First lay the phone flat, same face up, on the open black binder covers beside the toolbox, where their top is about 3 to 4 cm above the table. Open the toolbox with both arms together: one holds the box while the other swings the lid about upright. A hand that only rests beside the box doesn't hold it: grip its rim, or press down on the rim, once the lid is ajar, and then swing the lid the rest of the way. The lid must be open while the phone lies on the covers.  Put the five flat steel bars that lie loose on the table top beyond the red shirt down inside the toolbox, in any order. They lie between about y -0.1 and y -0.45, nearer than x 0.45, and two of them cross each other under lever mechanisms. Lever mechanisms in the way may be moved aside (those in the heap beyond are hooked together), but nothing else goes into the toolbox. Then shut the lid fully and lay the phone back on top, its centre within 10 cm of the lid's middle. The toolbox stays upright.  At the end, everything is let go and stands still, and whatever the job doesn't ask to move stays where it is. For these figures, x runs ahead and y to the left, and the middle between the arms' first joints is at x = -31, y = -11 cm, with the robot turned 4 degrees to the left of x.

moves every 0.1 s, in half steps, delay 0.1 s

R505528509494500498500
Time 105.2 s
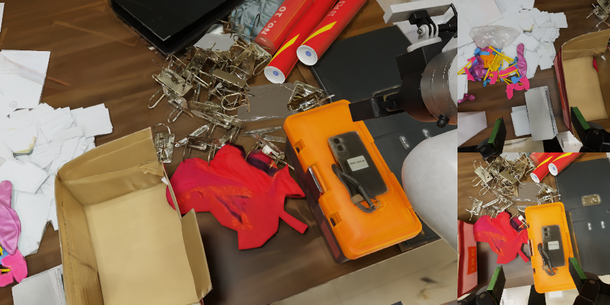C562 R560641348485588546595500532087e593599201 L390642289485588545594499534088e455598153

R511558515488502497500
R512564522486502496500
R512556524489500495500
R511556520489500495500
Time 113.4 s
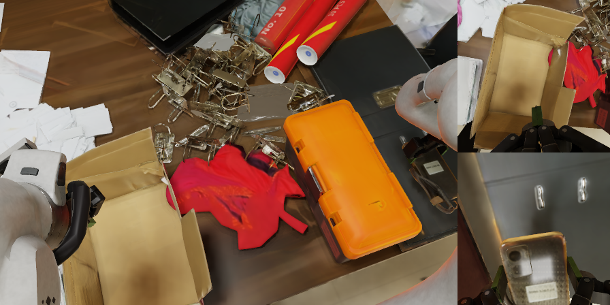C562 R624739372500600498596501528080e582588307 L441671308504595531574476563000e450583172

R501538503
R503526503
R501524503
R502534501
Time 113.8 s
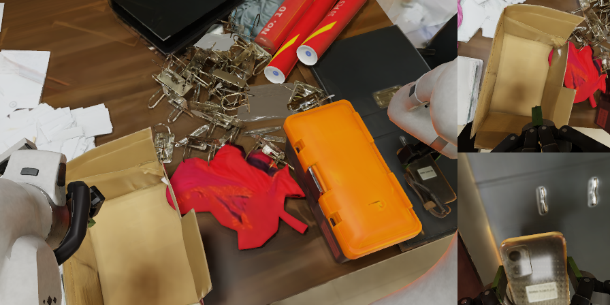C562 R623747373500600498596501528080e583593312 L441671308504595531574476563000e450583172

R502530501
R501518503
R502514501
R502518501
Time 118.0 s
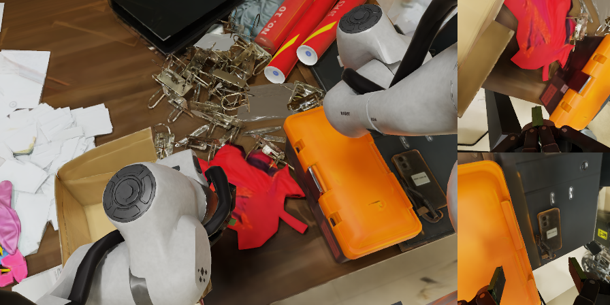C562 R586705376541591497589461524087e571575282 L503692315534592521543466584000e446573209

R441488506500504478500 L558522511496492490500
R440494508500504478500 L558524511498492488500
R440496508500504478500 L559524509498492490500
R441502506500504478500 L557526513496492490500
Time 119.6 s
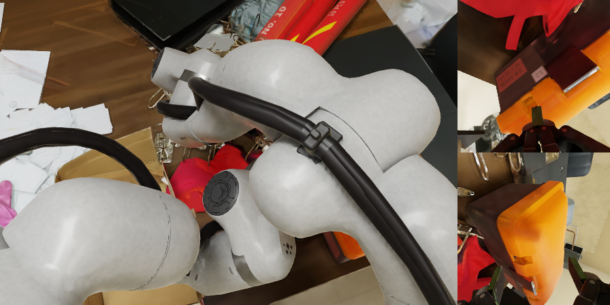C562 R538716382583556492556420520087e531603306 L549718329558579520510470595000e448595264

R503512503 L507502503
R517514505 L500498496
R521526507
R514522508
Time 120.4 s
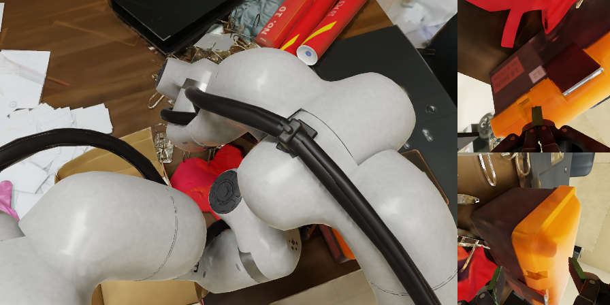C562 R540724383584554491555419519087e529609310 L551719330559579520509470595000e449598267

R511510505
R509508504
R505502504
R503498503
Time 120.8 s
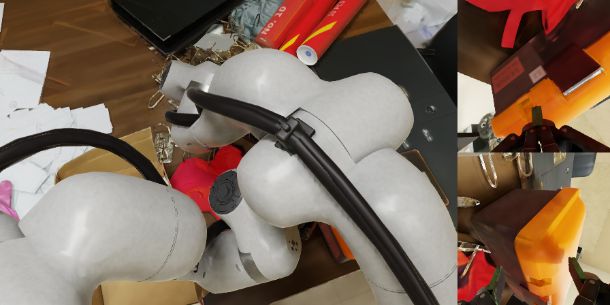C562 R542726384584554491555419519087e529610311 L551719330558579520509470595000e449598267

R501496503
R501496503
R501496503
hold
hold
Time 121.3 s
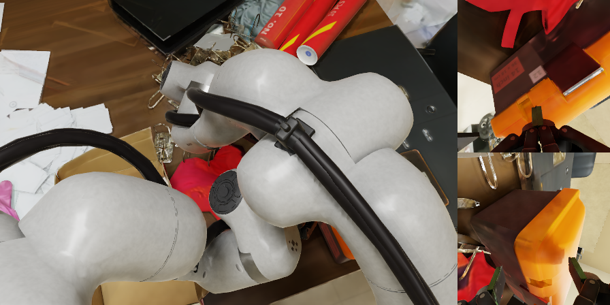C562 R542726384584554491554418519087e529610311 L551719330558579520509470595000e449598267

hold
R517498505
R532498511
R534500512
R524502510
R509496504
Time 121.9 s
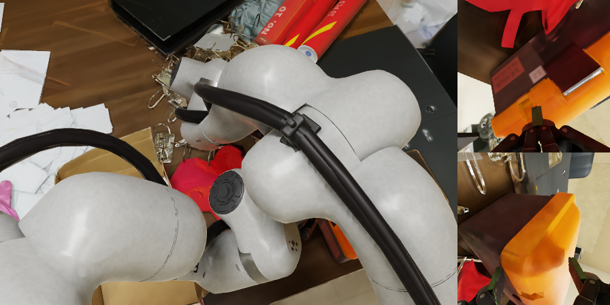C562 R547726386584553491554418519087e530609312 L551719330558579520509470595000e449598267

R502492501
R500484500
R501478498
R504466500
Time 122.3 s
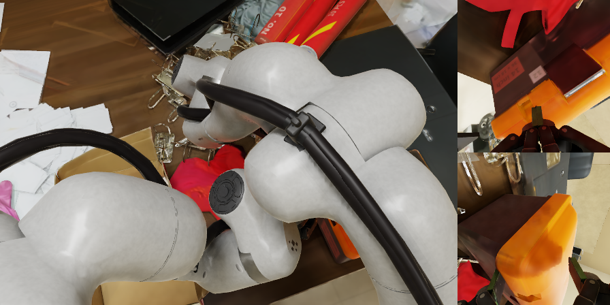C562 R548723387584554492554418519087e532608311 L551719330558579520509470595000e449598267

R506460500498498504500
R514456504493498517500
R520456504490500528500
R527458507487502536500
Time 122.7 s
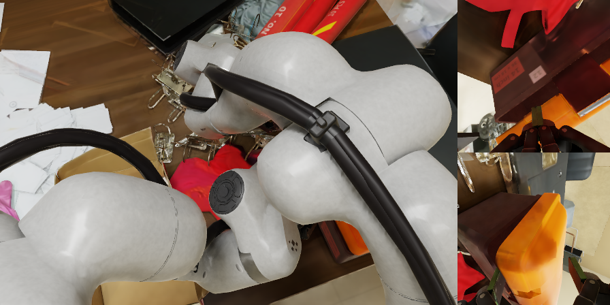C562 R549715387580560491560423522087e536601308 L551719330558579520509470595000e449598267

R529462508487500536500
R516484504494500519500
R504498500
R493510497
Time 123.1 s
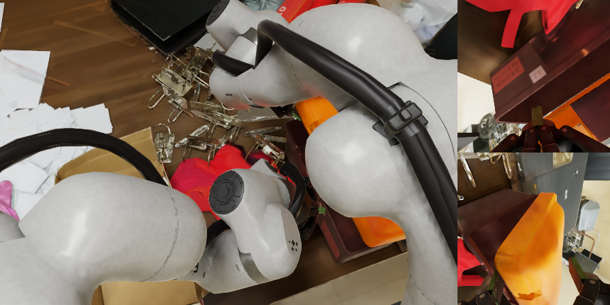C562 R554708389567573486574438525087e547592305 L551719330558579520509470595000e449598267

R498504499
R505496504
R504498502
hold
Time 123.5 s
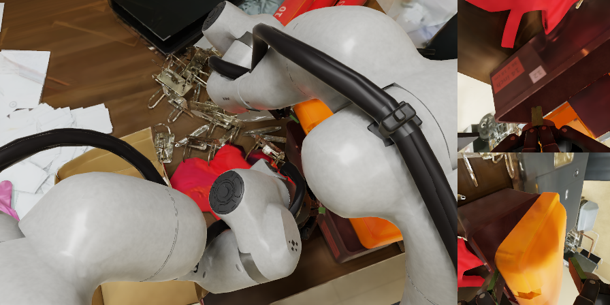C562 R553709388567573486573437525087e546593305 L551719330558579520509470595000e449598267

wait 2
L511516505
L522532509
L521528511
L517524511
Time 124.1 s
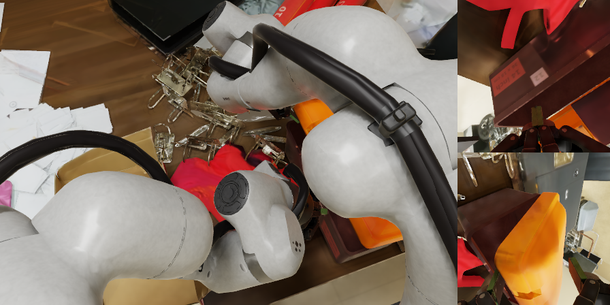C562 R553709388567573486573437526087e546593305 L553723330558579520509470595000e451601268

L514518508
L518524508
L515518506
L510512508
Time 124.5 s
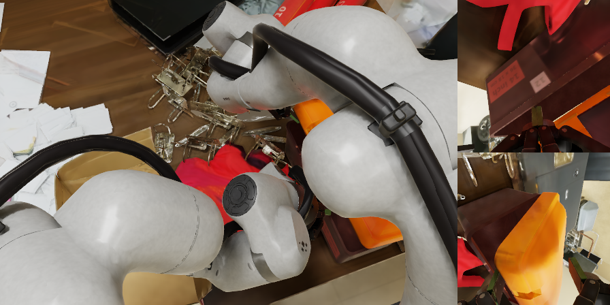C562 R553709388567573486573437526087e546593305 L556727331558579520509470595000e454605271

L507512505
L511516505
L509512504
L505508504
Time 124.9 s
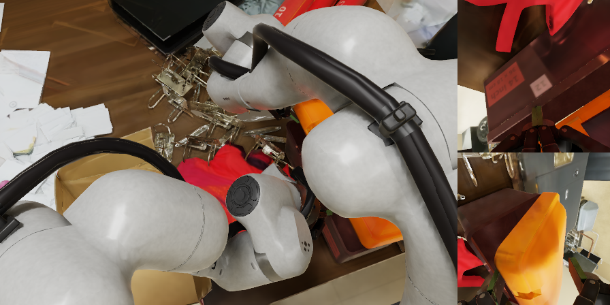C562 R553709388567573486573437526087e546593305 L557729332558579520509470595000e456607272

L501508503
L503510503
L503510503
L503510503
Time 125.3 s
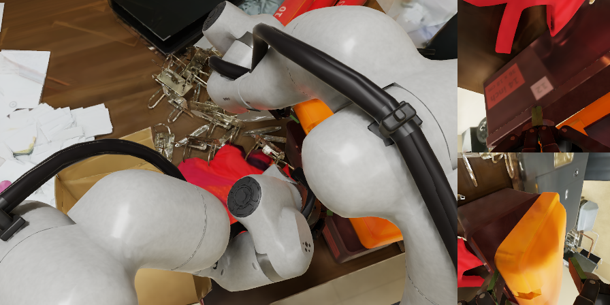C562 R553709388567573486573437526087e546593305 L558730332558579520509470595000e456608273

L505512504
L505512504
L503512503
L503512503
L503512503
L503512503
L503512503
L504512502
L503512503
L503512503
L503512503
L503512503
L503512503
L504512502
R515480506495500513500 L504510502
R532460511492500525500 L503508503
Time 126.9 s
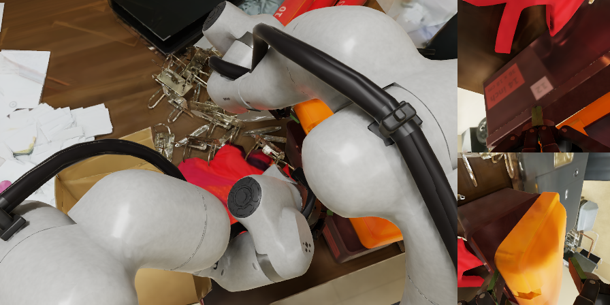C562 R553709388567573486574438526087e547592305 L558730332558579520509469595000e456608273

R551448517490502528500 L503508503
R552458515491500527500 L504508502
R541478515488498528493 L504508502
R542478518489500532493 L504508502
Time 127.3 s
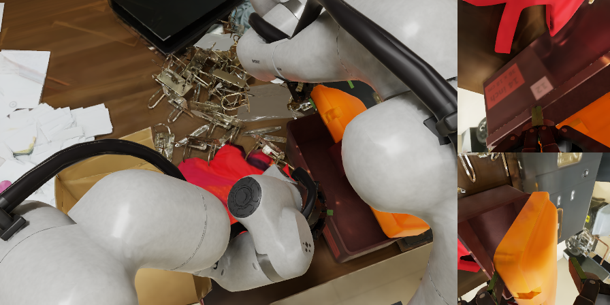C562 R563700392551584480585456530087e556587302 L558730332558579520509469595000e456608273

R547480517488500534491 L504508502
R546486515487500536500 L504508502
R540494514488500534500 L504508502
R539498516488500534500 L504508502
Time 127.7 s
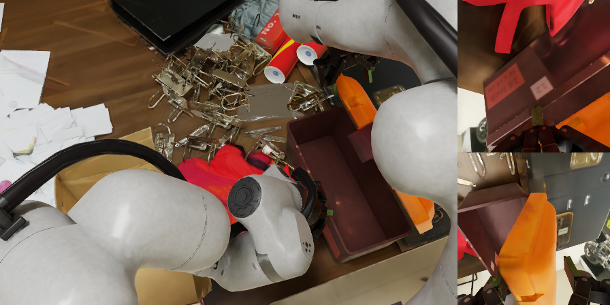C562 R572696395528592472593481532077e564586304 L558730332558579520509469595000e456608273

R539502516488500534500 L504508502
R539502516488500534500 L504508502
R541502517488500534500 L504508502
R541504517487500536500 L504508502
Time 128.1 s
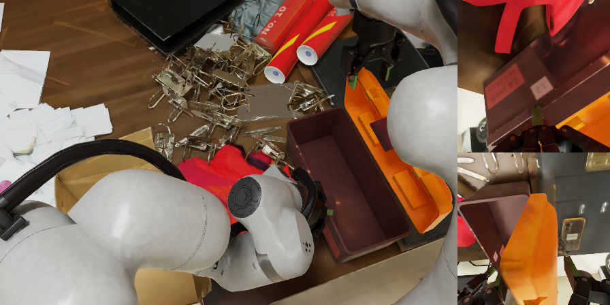C562 R581696398505593465594507532077e570590310 L558730332558579520509469595000e456608273

R541508517489500532500 L504508502
R532508516488500528500 L504508502
R523506512492498520500 L504508502
R515504511493498517500 L504508502
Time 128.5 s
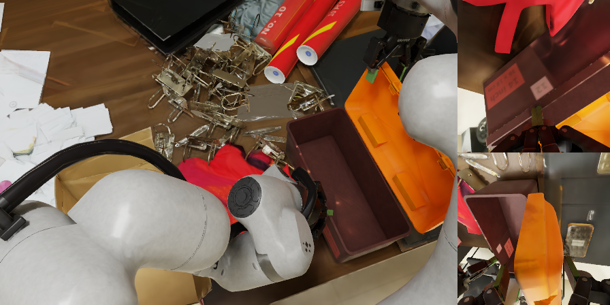C562 R590698401485589457590530531077e578598318 L558730332558579520509469595000e456608273

R513504510496500514500 L504508502
R510502506497500512500 L504508502
R510502506498500510500 L504508502
R509502504496500509500 L504508502
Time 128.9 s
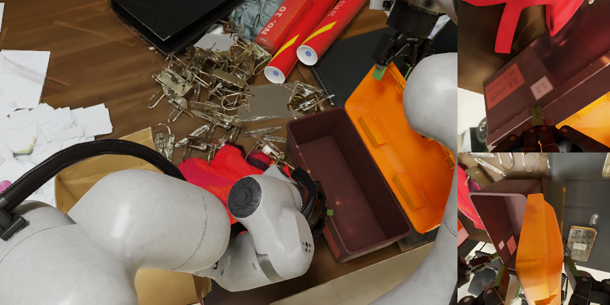C562 R593699402477586455587539530077e582603323 L558730332558579520509469595000e456608273

R509504504496500509500 L504508502
R510504506496500509500 L504508502
R507502505498500506500 L504508502
R503500503 L504508502
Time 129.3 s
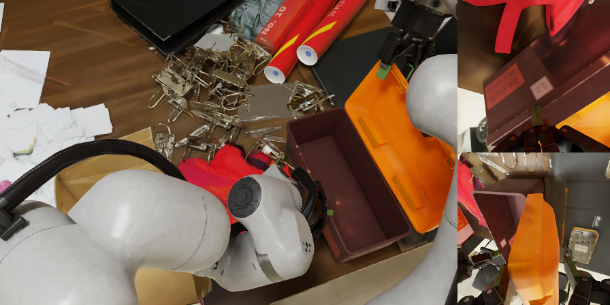C562 R596700403472584453585545529077e585607325 L558730332558579520509469595000e456608273

L504508502
L504508502
L504508502
L504508502
L504508502
L504508502
L504508502
L504508502
L504508502
L504508502
L504508502
L504508502
R507474514 L499496502
R517448527 L494486500
R524434536 L490474498
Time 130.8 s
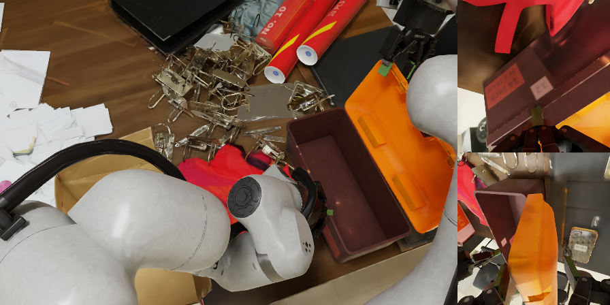C562 R597697405472584453584545529077e586609326 L558730332558579520509469595000e456608273

R514466523 L492480494
R507470525 L483478489499502502500
R507456531 L471476486502504505500
R510444534 L459462483502504505500
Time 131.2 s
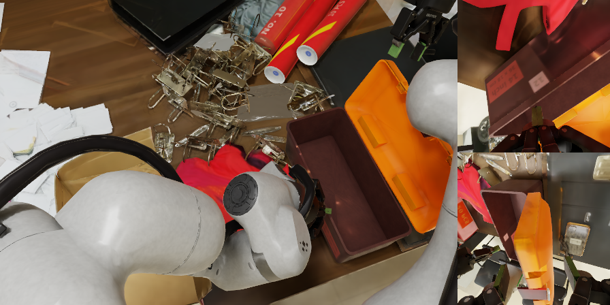C562 R600687410472583453584545529077e589617330 L555725331557579520510469594000e454603270

R510464522 L475476487
R504490512 L492496492
R482494508503504497500 L480488490500504504500
R470494505502506496500 L482484492503504503500
